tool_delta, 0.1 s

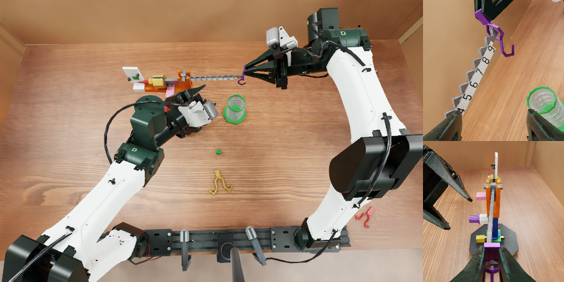R 92 495 356, -96 29 4, 5 2 100, 11. L -17 534 301, 68 23 70, 48 58 -66, 51. Camera 785, -1 95 32, 100 1 0

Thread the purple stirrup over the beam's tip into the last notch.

R500506497500502498489 L500500500500500500501
